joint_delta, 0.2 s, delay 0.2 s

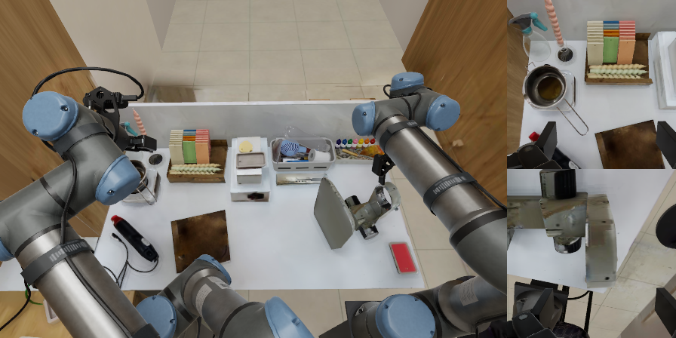R joints -79 -91 -101 -103 88 -7, 387 -378 226, -40 -13 -91, 31 -95 -1, 87. L joints -45 -54 -111 -85 70 40, 373 361 416, 48 -1 -88, 0 -100 1, 88. Camera -93 48 1008, 56 1 -83, -1 -100 -2

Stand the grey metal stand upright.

R501498475527500501500
